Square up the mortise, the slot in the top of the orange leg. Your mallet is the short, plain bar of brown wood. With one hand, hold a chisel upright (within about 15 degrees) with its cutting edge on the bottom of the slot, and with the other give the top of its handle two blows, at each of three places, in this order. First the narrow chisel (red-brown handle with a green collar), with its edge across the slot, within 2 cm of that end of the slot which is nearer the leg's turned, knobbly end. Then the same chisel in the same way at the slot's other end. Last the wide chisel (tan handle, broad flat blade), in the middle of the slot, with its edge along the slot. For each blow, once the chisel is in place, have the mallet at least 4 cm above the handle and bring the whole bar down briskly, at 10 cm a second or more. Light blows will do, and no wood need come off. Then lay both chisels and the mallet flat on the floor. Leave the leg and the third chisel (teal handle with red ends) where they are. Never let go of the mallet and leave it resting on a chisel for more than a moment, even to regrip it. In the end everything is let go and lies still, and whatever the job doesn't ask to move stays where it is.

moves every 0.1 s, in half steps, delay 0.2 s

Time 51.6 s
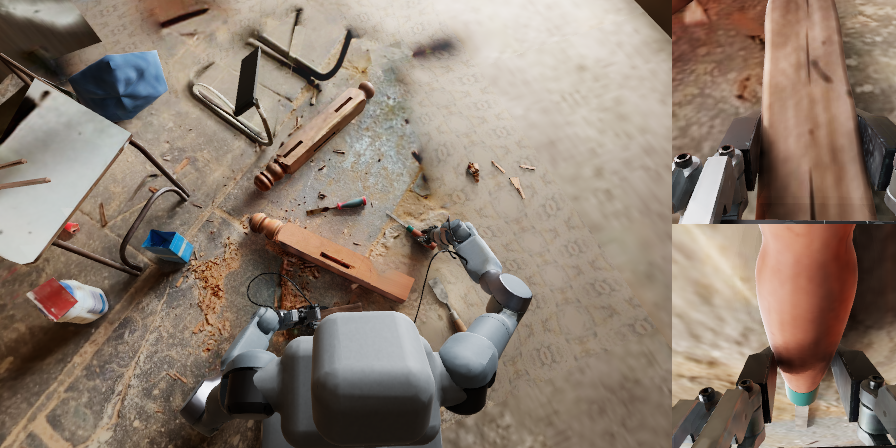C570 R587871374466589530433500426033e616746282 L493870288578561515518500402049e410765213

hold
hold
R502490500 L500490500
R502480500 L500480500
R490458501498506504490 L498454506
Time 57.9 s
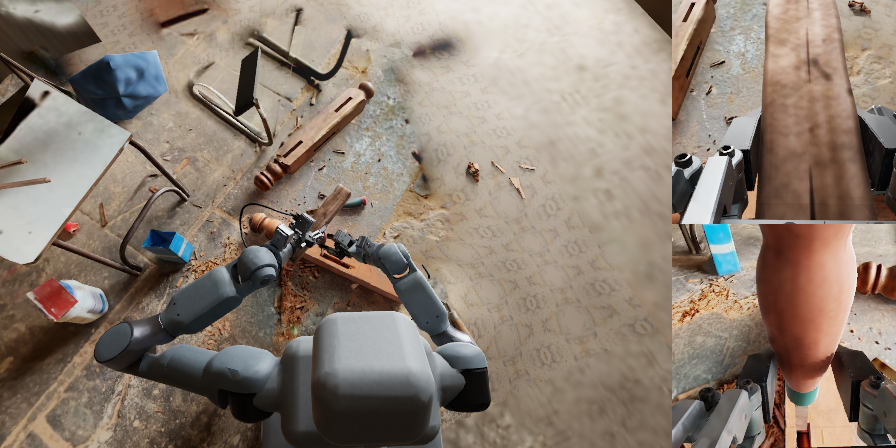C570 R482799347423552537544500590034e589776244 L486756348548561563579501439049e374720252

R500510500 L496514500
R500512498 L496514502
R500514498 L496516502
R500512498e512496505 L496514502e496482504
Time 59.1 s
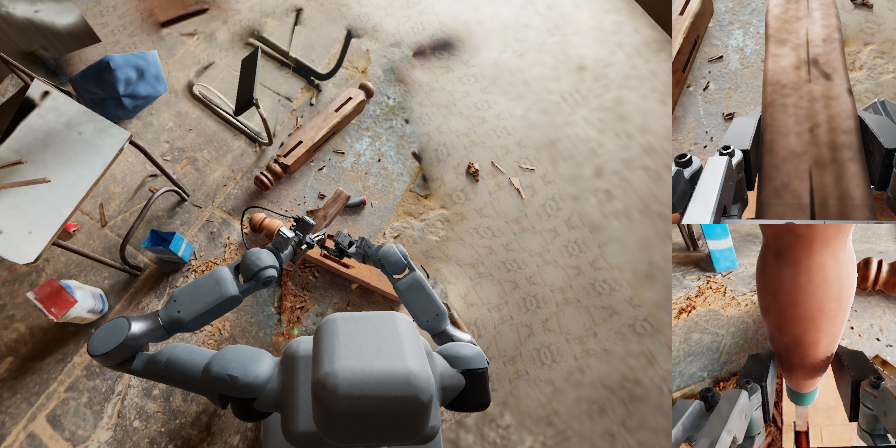C570 R482803347423552537544500590034e590775244 L486763348548561563579500439049e373714253

R502516500 L496514502
R502516498 L498514502
R500518498e510496503 L498516500
R500516498e510496505 L500516500
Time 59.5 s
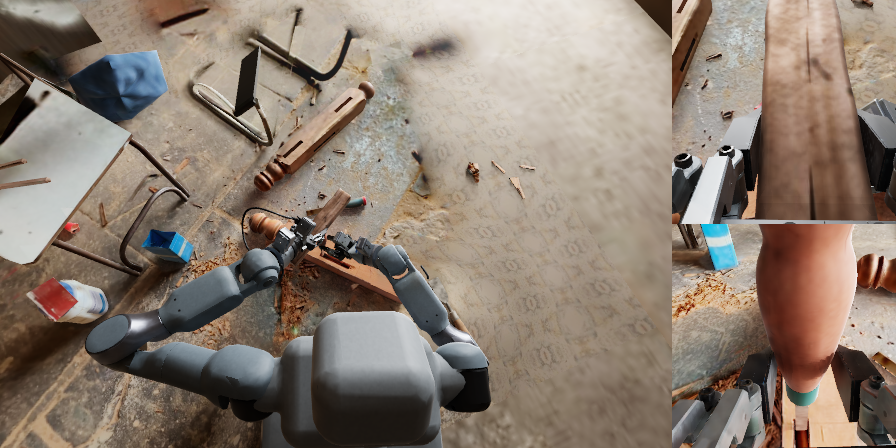C570 R482805348423551537544500590034e590775244 L486764349548561563579500439049e372713254

R502516498 L500516500
R502514502 L500516500e500490506
R502514500 L500514498e498488506
R500516500 L496512500
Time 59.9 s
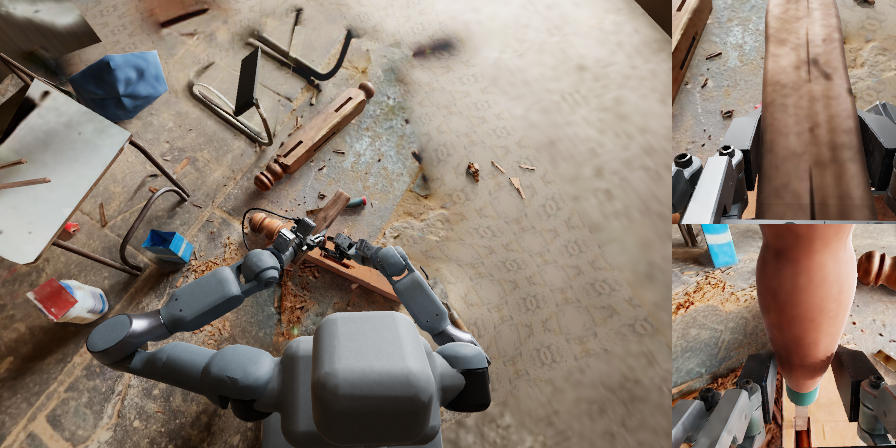C570 R482808347423552537544500590034e591775244 L486767349548561563579500439049e372713254

R500518500 L496514502
R500516498 L496514502
R500516498 L498516500
R500518498 L500518500
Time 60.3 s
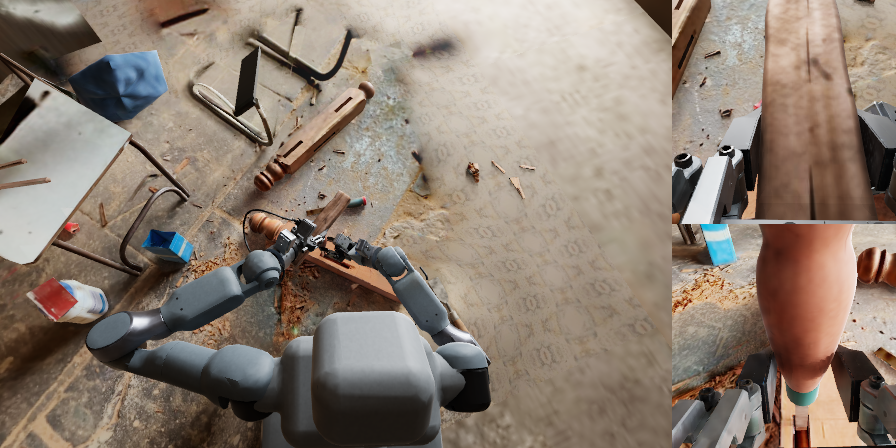C570 R482810348423552537544500590034e591775244 L486769349548561563579500439049e372712255

R502516498 L500516500
R502516498 L498516498
R500516498 L500516500e500494506
R500516498 L500514498e499492508
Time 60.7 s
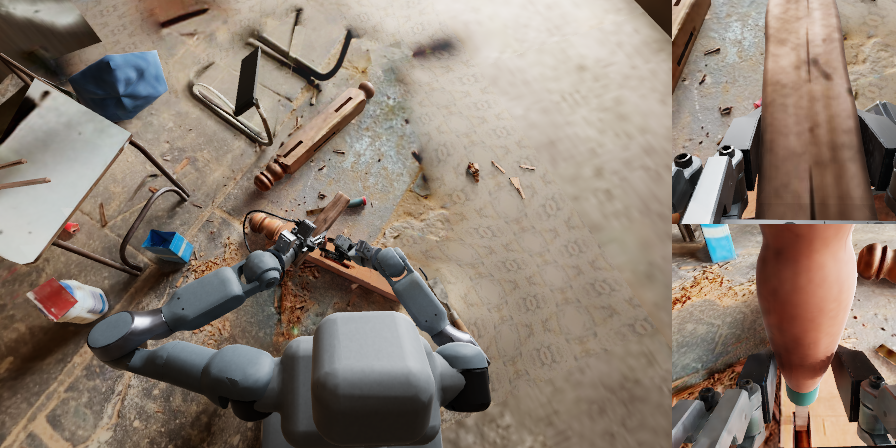C570 R482812347423552537544500590034e591775244 L486771349548561563580500439049e373713255

R500516498e508496505 L498506500
R500516500e508496505
R502514500
R502512500
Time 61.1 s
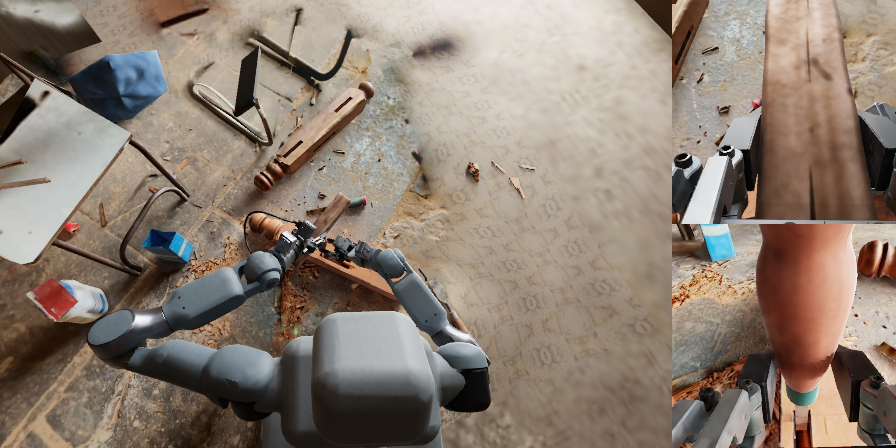C570 R482815347423551537544501590034e591775244 L486773349548561563579500439049e373712256

R502510500
R502512500
R502516498
R502518498
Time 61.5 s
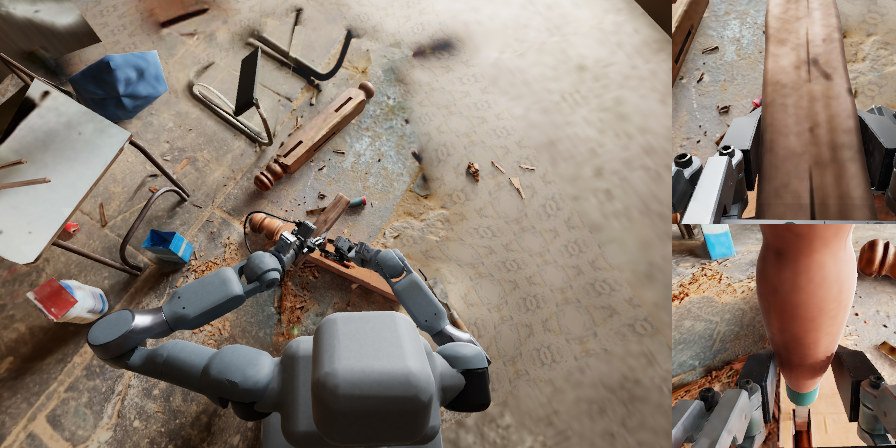C570 R482815347423551537544500590034e591775244 L486773349548561563579500439049e373712256

R504518498
R500500500500500500490
hold
hold
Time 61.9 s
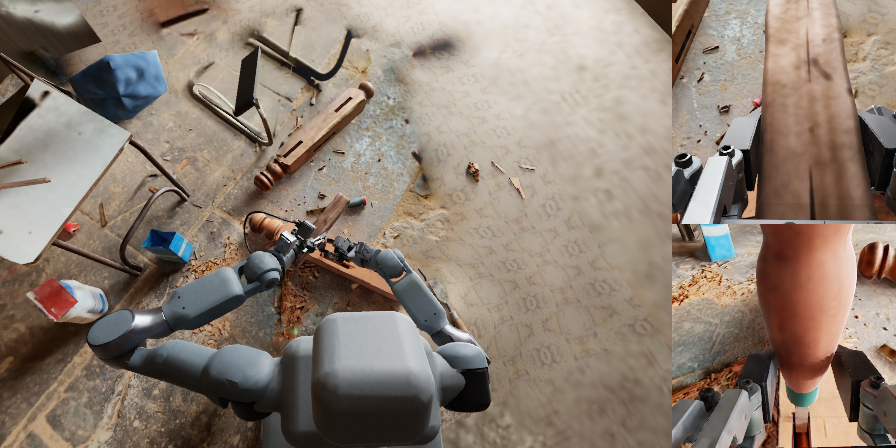C570 R481815348422550538543500590034e591775244 L486773349548562563579500439049e373712256

hold
L498534502
L496568504
L496588498
L500584494
L502578496
L500578494
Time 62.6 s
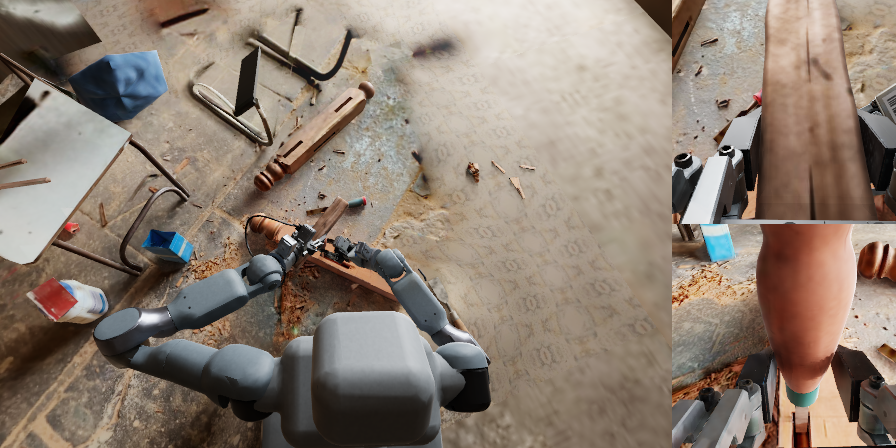C570 R481815348422550538544500590034e591775244 L485784350548561563580501439049e374715257

L500502494
L493448485494498504490e491486481
R500500500 L500500500500500500490
L500500500500500500490
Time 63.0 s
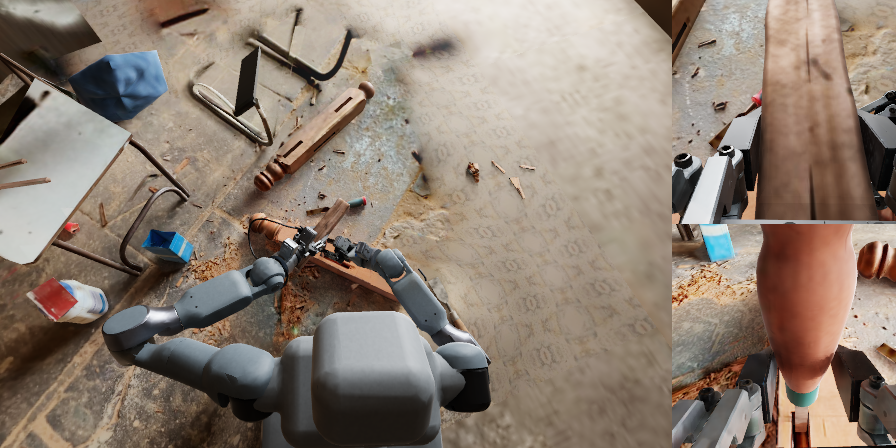C570 R482815348422550538544500590034e591775244 L485789351548560564580500440049e375718258

L487530481488498505490
L494498494
L504494500
L504496498
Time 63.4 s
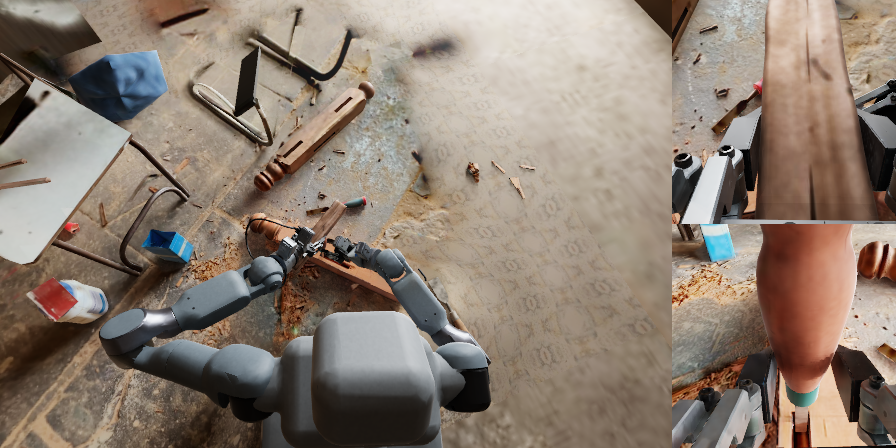C570 R481815348422550538544500590034e591775244 L484790350546562563580500441049e374718256

L510474497
R500500500 L516452495502502498490
L516416497504504496490
L508398499
L504458502
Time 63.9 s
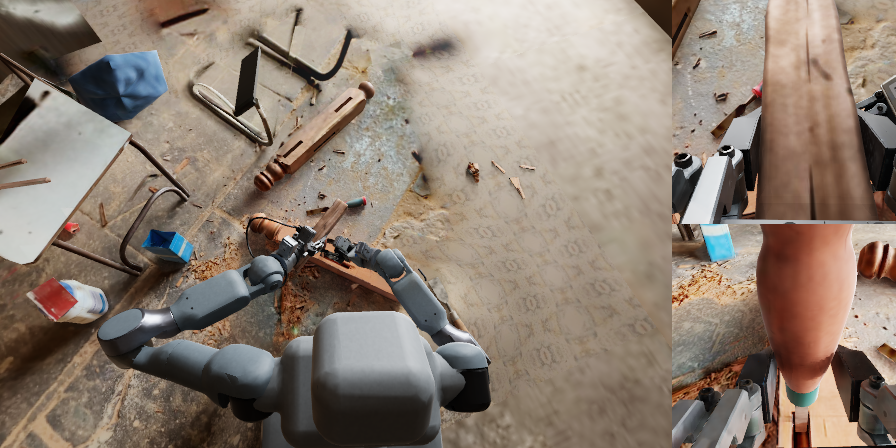C570 R481815348422550538544500590034e591775244 L485784349547562562580499440049e374717256

L506528502
L503582492
L503584492
L502578496
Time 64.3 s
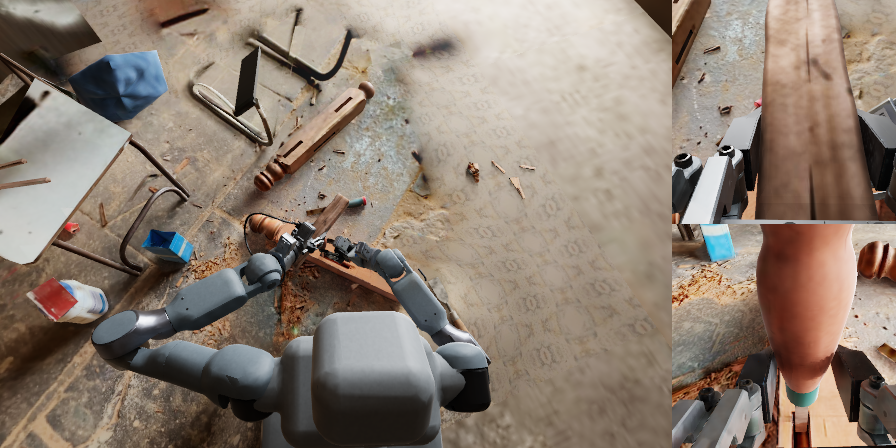C570 R481815348422550538544500590034e591775244 L485779350548560564580501439049e373715255

L500580496
L500502494e501512490
L495444488494500504490e491486481
L497404490
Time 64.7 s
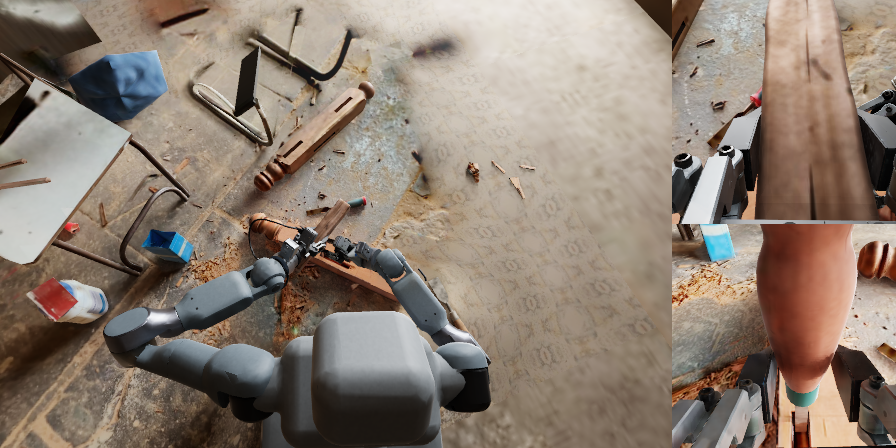C570 R482815348422551538544500590034e591775244 L486790351549559564579500439049e375719257

L510380503
R500496500 L508424503
R500492500 L506468500
R506486496 L509494493
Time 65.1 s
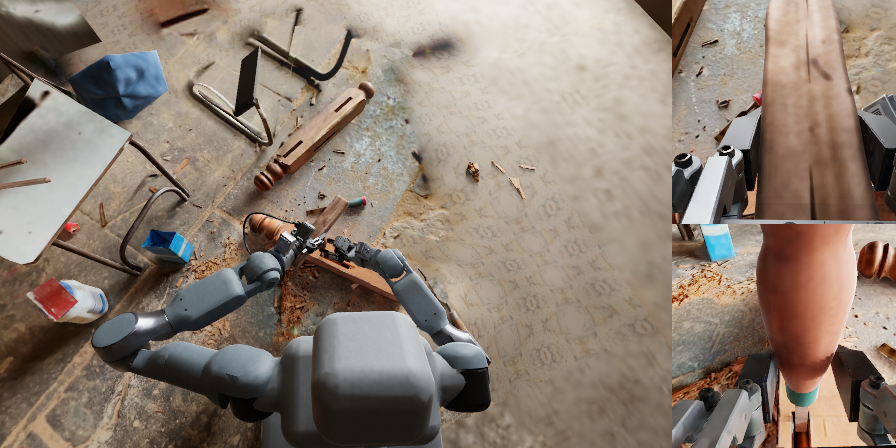C570 R482815348422551538544500590034e591775244 L485775350548562563580500440049e373715254

R512480495e522492498 L517492491
R531482486e535486486 L539490483
R546486479 L554490474
R558490472 L569492463
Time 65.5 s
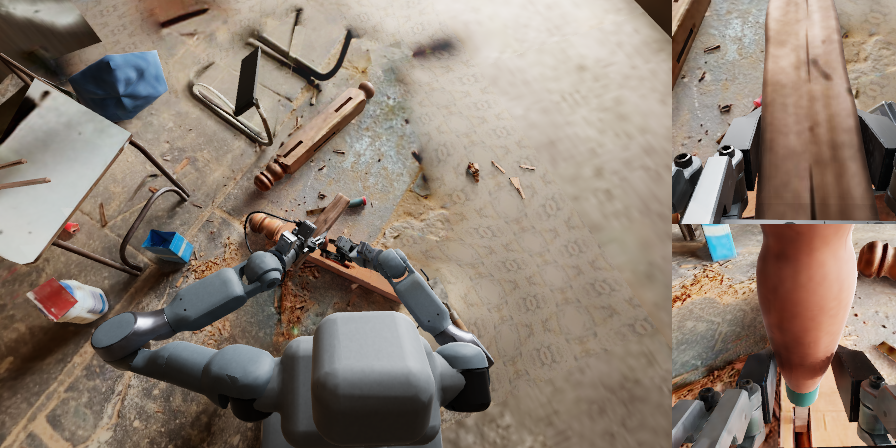C570 R484814347422551537543500590034e594774243 L487772349547562563580501440049e374716256

R564490468 L577498457e529536550
R566494466 L579500455e532536554
R564496466 L575496459
R552500473 L560498466
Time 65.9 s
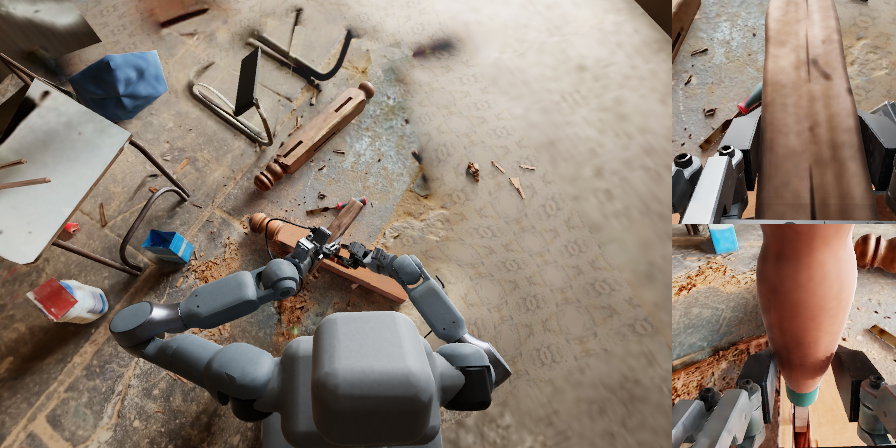C570 R496813341423551537543500590034e603770237 L499772343547562563580500440049e378723263

R539506481 L550500471
R521508489 L529504482e514502527
R510512497 L517504487e504486522
R504510500 L504500496
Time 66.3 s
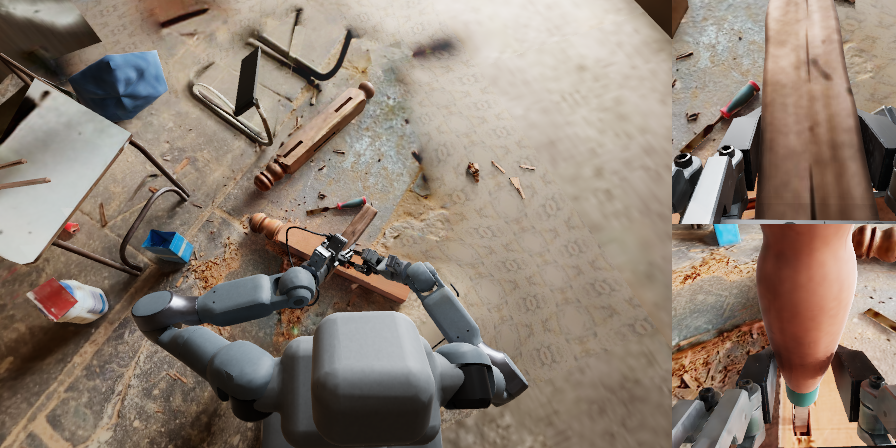C570 R506814336423551537543500590034e610765230 L509772338547561563580500440049e384729271

R502508500 L502500496
hold
Le500492506
Le500492506
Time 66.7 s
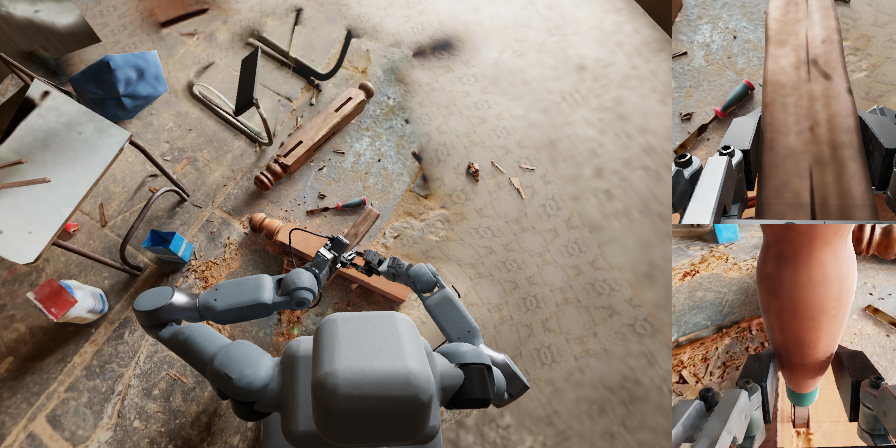C570 R507815336422551538543500590034e610765230 L510772337548561563580500439049e385728273

hold
hold
hold
L502536498
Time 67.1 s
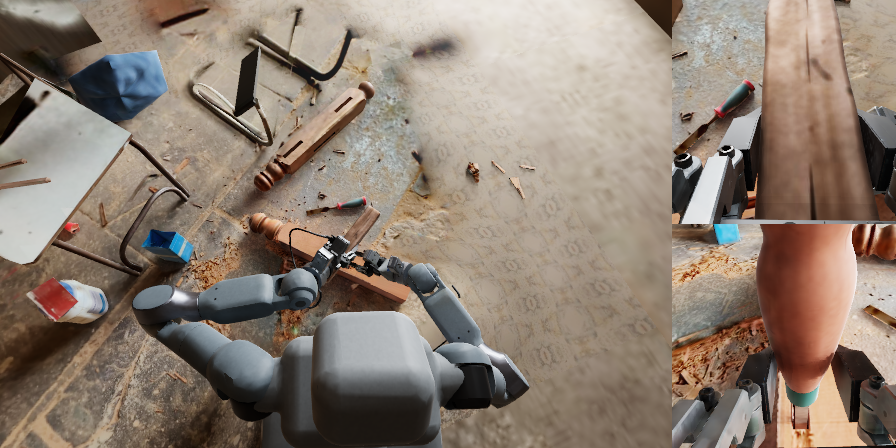C570 R507815336422550538543500590034e610765230 L510772337548561563580500439049e385727274

L502572498
L498596494
L498588494
L498580498
L498580496
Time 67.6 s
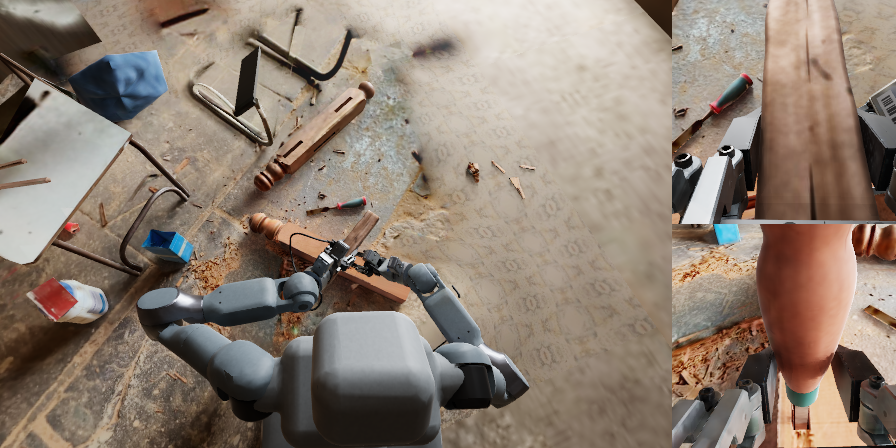C570 R506815336422550538543500590034e610765229 L511784337548561563579501439049e385730272

L500504496
L493448489494500504490
L500500500500500500490
L500500500500500500490
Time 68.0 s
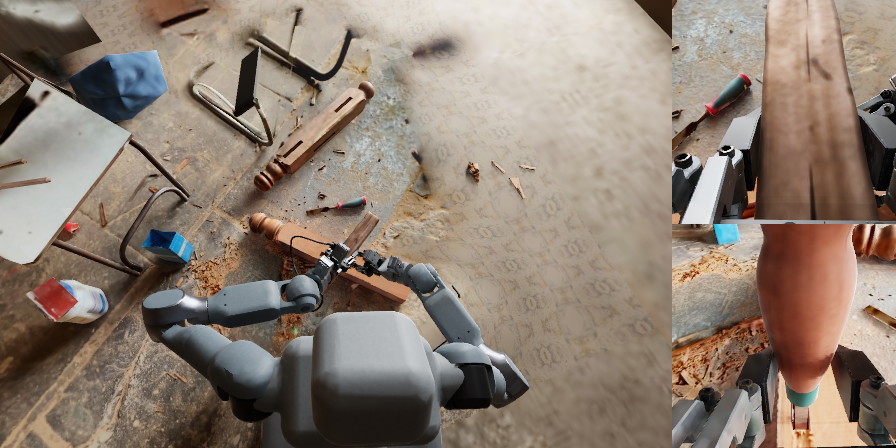C570 R507815336422550538544500590034e610765229 L511790338548560564580500440049e386732271

L485534483485498507490
L494498494
L502496502
hold
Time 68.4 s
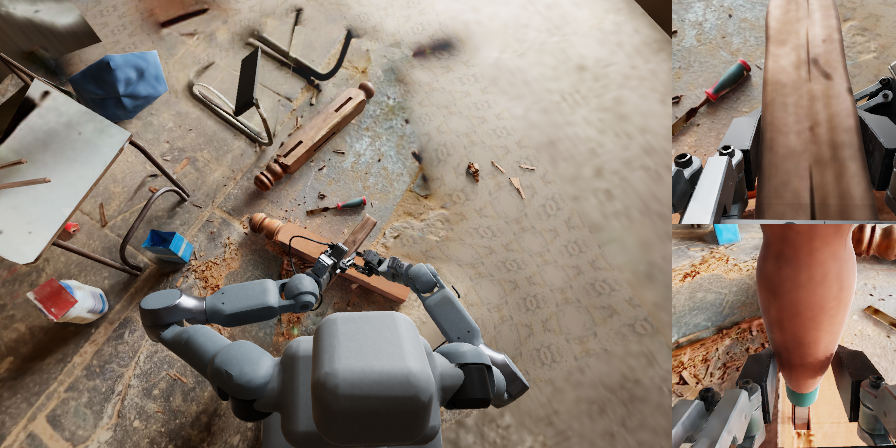C570 R506815335422550538543500590034e610765229 L510790337547563562580499440049e386731272

L504474502504500498490
L506450502
L508418503
L506398502
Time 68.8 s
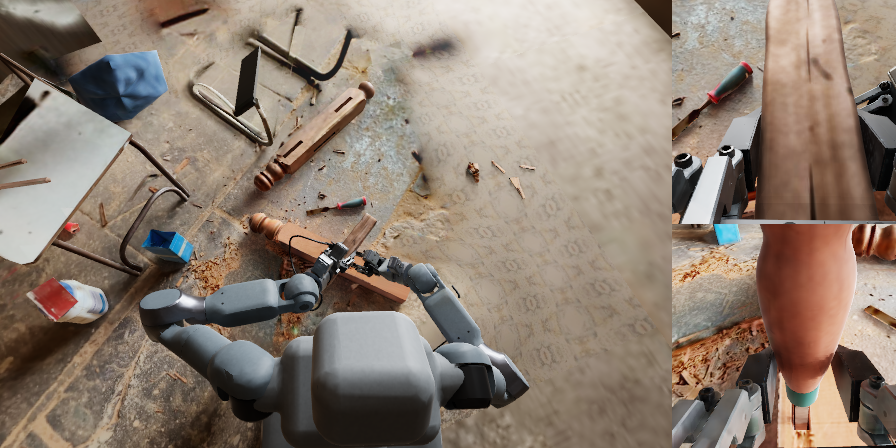C570 R506815335422550538543500590034e610765229 L510787337547562563580500440049e386731272

L506458504506502498490
L504530504506502498490
L496586494
L496586496
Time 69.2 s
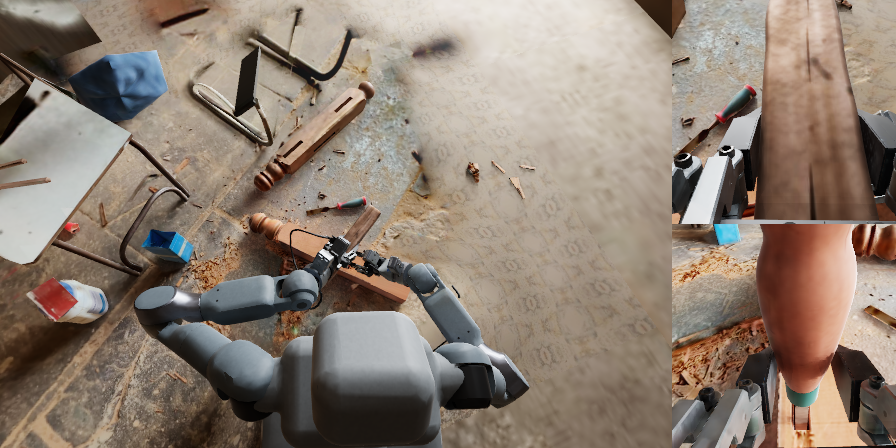C570 R506815335422550538543500590034e610765229 L511775338548559565580501440049e385729273

L500578498
L500580496
L498504496
L493444489494500504490
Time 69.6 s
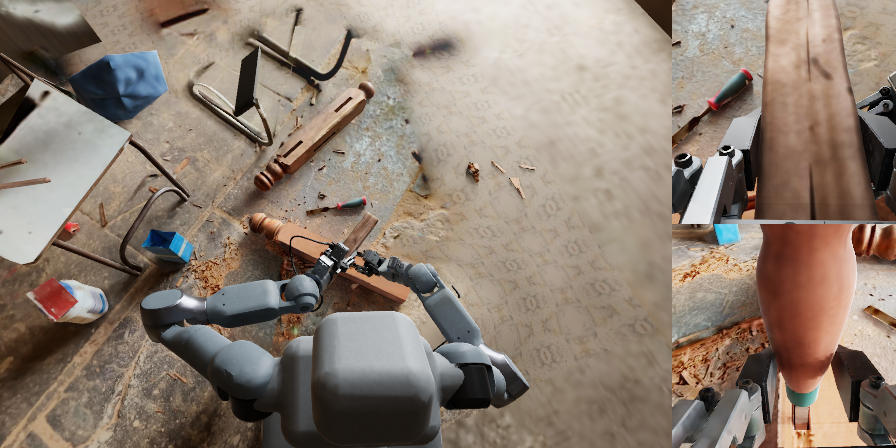C570 R506815336422550538543500590034e610765229 L511789338548559565580501440049e386732271

L497406492
L508380505
L506426504
L504470504
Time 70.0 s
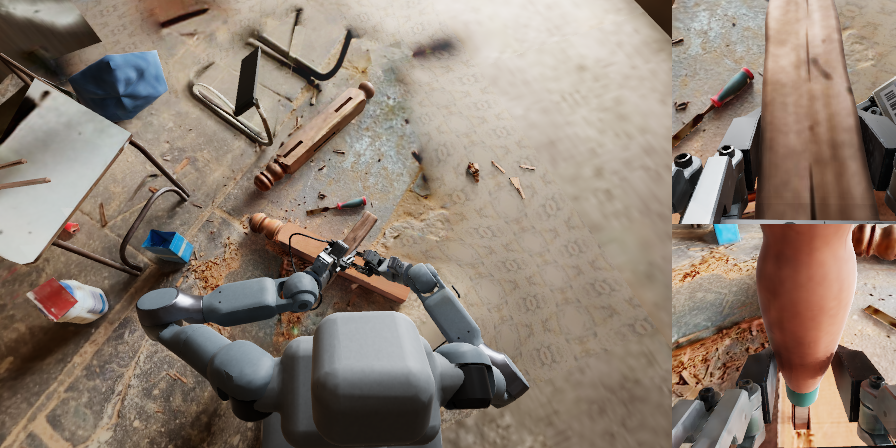C570 R506816336422550538544500590034e610765229 L510780337547562563580500440049e385729272

hold
hold
hold
R500490500 L500490500500504500490
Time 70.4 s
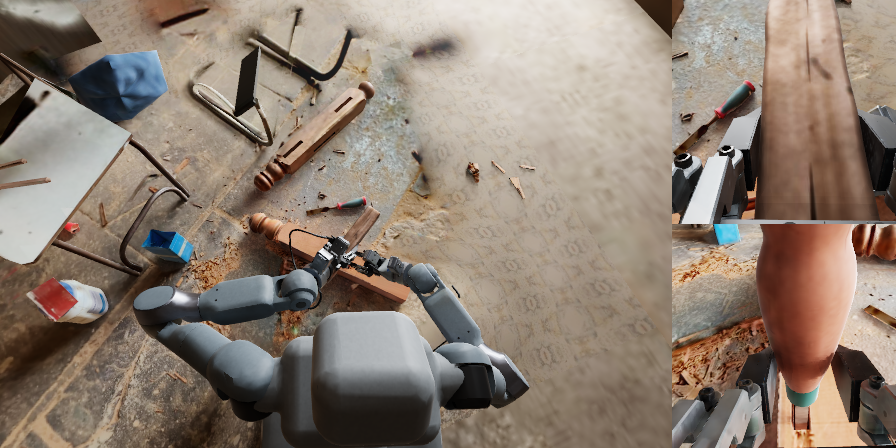C570 R506816336422550538544500590034e610765229 L510773337548561563580500440049e385727273

R500480500 L498480500
R500454502 L496454504502510500490
R496428504 L498436504502518500490e474440498
R496408504502500504490 L493414510502522500490e468424492
R502402502500502504490 L489406509504524500490
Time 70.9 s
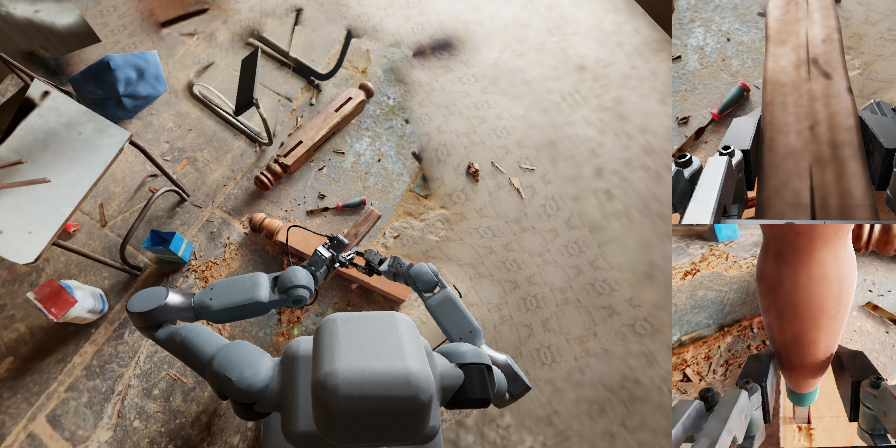C570 R507812335423552537544501590034e611764229 L510768336552562559576499435049e382723272

R520422495487512507490 L489414511504526498490
R537446488477520508490 L489432513504526500490
R563482482465530512490e513480453 L485456517504524500490e483448483
R578502479459536515490e522470447 L483470519502524500490e487450487
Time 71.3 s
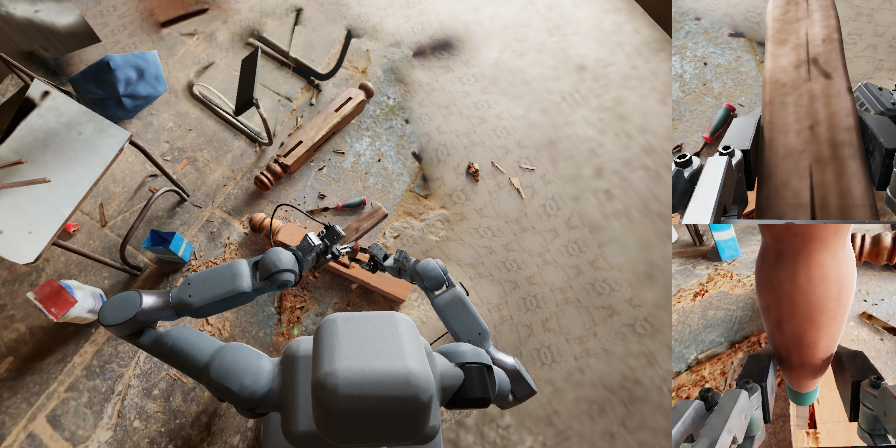C570 R511799334424553537550510586034e614761227 L510752336563561548561499421049e377710269

R590524476453540513490 L481484515500526502490
R590528476453544513490 L483486517500526500490
R594534474453544511490e568416475 L483486517500526500490
R590536470453544513490e550428469 L483486517500524500490
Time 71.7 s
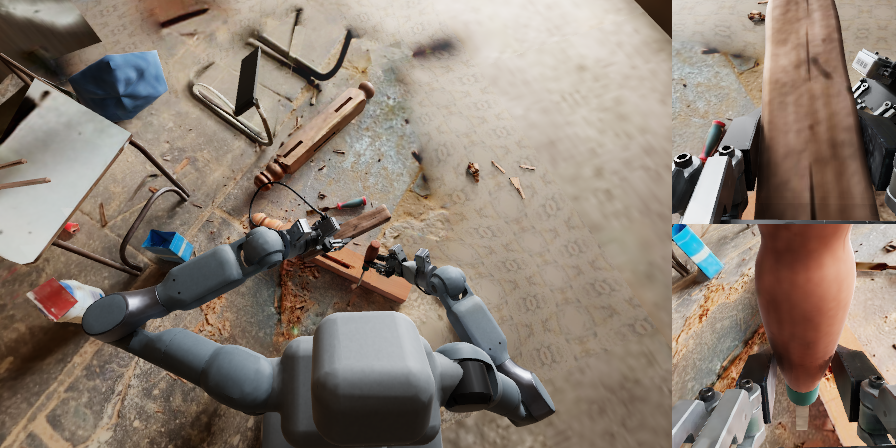C570 R527801329429558539568541561034e620754218 L508747336571561534543501410049e374702267

R592536474455546513490 L485484517500524500490e505474516
R592536476457548515490 L489484513500526500490e506472522
R594536476459550515490e509460457 L487484515500526500490
R596538476459552513490e511458463 L487486515498526500490
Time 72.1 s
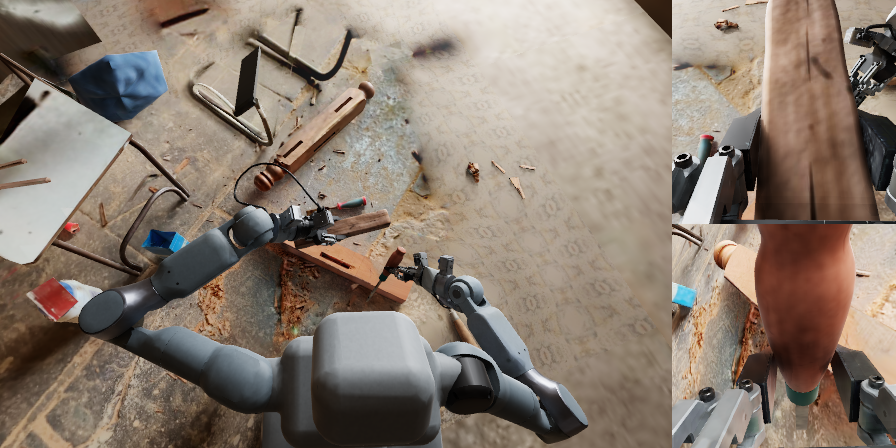C570 R545809323436566540576563517033e629741212 L505744337577561519523501403049e375699269

R596538474459552513490 L489488515500522500490
R594536476461552515490 L489488515500518498490
R596536478463554516490e515456481 L491490509498512498490
R598536481463556514490e526444494 L495494510498508500490
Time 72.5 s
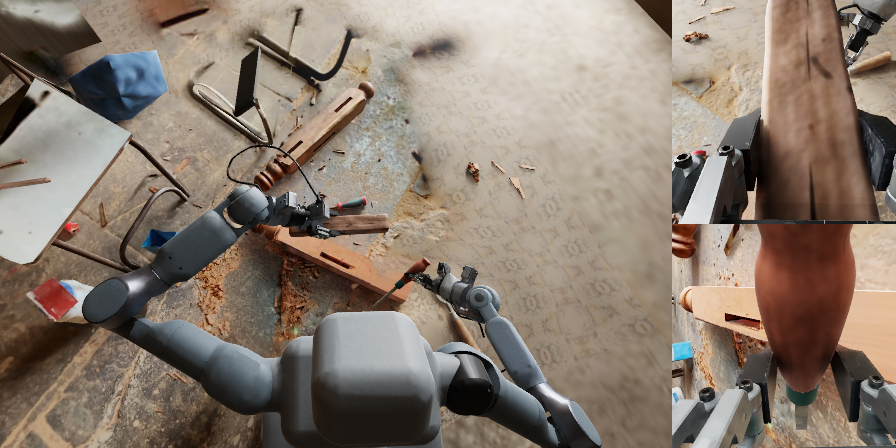C570 R564817317443572540565569469033e630734204 L503741338579561504504501400049e377696274

R598540473463554512490 L498496506
R594538472465556514490 L500498506
R596538476469560516490e499482482 L500498504e500486500
R598536479469560514490e493492483 Le498484498
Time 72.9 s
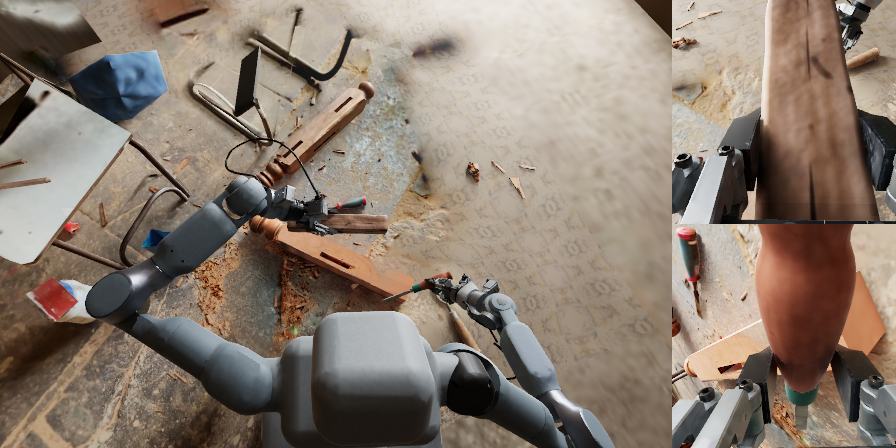C570 R583825311452577541537560429033e632727200 L503741339579562499498501400049e378695277

R598540475469558514490
R596536480473560516490
R598538479473562514490e452552469
R598540479475562514490e420588464
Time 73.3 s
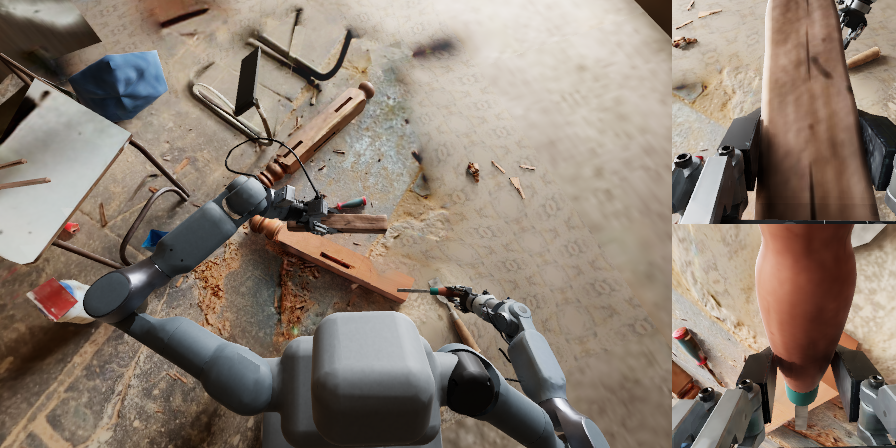C570 R601834306460582541495543410033e628728196 L502741339579562499498501400049e378694277

R593540488479564517490
R597542491481566515490
R597544491483566515490e427586515
R595548486483566515490e438578528
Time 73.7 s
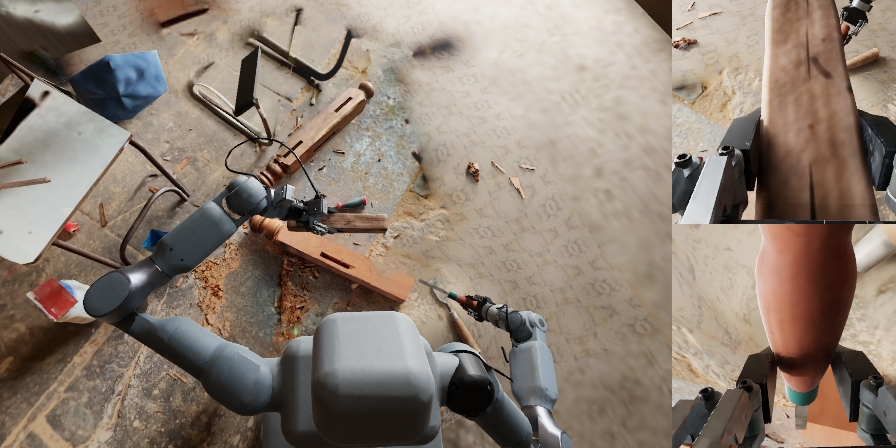C570 R620844299469587539452521415033e616742191 L503740339579561499499500400049e378693277

R591554490485562513490 Le498486498
R583556490487556511490 Le498486498
R559562492491542509490e461556549
R540566497495530508490e456560555
